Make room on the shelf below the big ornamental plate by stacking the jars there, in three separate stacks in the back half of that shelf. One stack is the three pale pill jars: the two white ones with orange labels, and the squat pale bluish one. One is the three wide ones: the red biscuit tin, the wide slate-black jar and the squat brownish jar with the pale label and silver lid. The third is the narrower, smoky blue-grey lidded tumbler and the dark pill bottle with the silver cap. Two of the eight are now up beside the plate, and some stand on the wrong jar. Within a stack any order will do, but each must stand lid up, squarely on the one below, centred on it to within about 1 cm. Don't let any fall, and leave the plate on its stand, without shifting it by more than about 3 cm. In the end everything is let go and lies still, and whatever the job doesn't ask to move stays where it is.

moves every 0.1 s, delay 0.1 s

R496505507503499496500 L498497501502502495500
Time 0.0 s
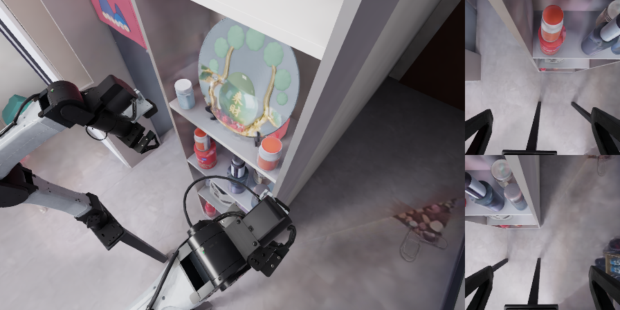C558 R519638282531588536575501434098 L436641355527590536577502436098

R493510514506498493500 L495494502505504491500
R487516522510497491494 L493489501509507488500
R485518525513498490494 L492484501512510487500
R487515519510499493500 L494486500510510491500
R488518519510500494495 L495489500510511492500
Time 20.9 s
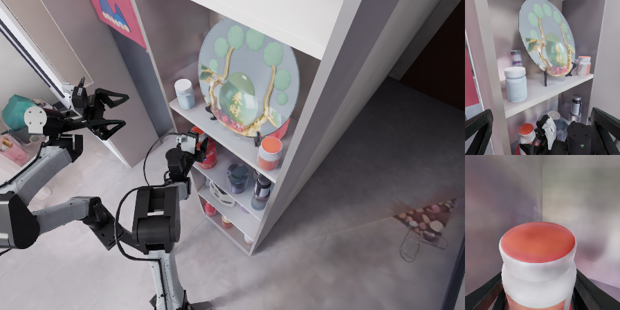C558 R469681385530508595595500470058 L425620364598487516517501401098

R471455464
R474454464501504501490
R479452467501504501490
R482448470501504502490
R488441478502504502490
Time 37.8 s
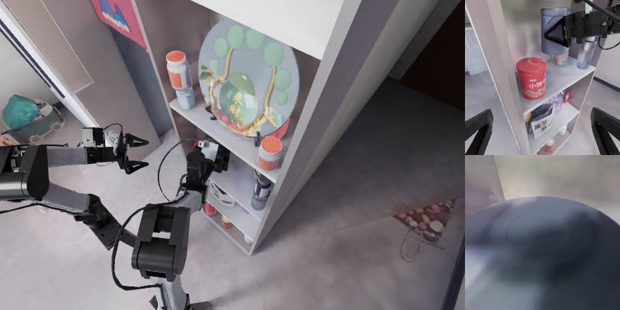C558 R489680374532525592594501467086 L420685368596519519519500402098

R467505533499488500490
R470504529499490501490
R477502524500492501490
R480502522501493501490
R483505520500494500490
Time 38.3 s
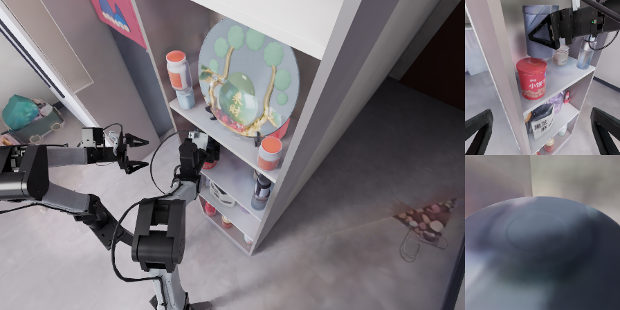C558 R479679382522524595597501477086 L420685368596519519519500402098

R483507519499494500490
R484508517499494500490
R487509515500495500490
R490512513500496501490
R491514512500497501490
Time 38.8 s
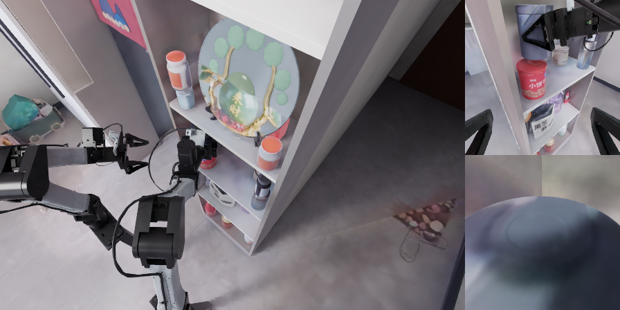C558 R476679385518525595598501481086 L420685368596519519519500402098

R491514512501497501490
R491512512501497501490
R491511510500497501490
R492510510500497501490
R492507510500497501490
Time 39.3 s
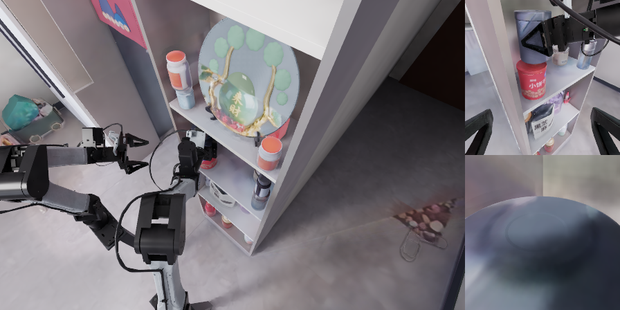C558 R476682386518524595598501481086 L420685368596519519519500402098

R492508509500497501490
R492508509500497501490
R492508509499497501490
R493506508
R495501506
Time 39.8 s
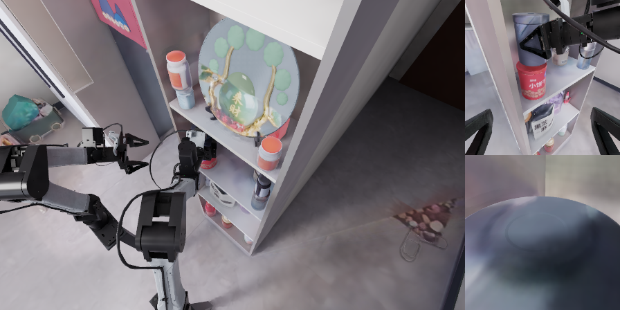C558 R475683387517524595598501482086 L420685368596519519519500402098

R497499503
hold
hold
R500502500
hold
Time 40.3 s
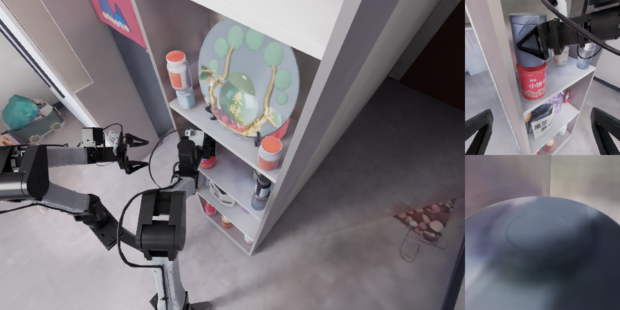C558 R474683388515524596599501484086 L420685368596519519519500402098

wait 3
R500508498
R500517496498500500490
R500521495
R500522493
R500517493498500500514
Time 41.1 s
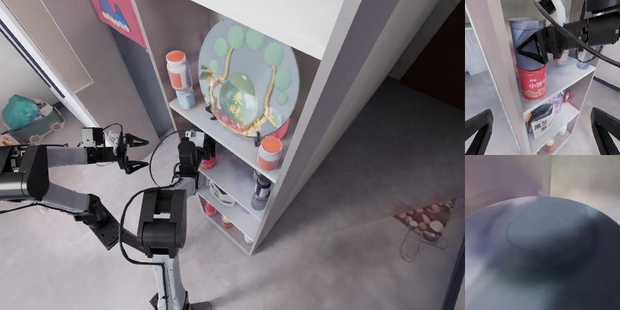C558 R474686389515524596599501484086 L420685368596519519519500402098

R500516492497500500514
R500516491496500500510
R500518491495500500500
R500519491495500500500
R500518491495500500500
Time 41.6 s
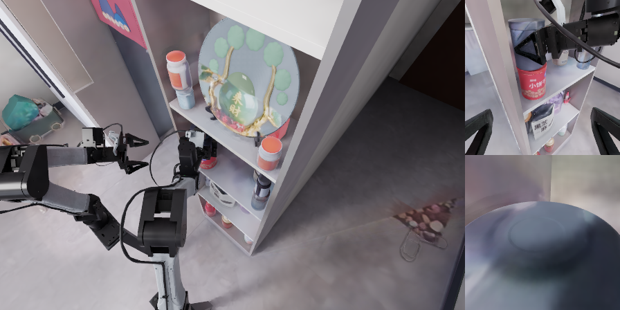C558 R474686389515523596599501484098 L420685368596519519519500402098

R500498487499501500500
R501476484503502499500
R500472477505502499500
R501466475507503499500
R504478471505505499500
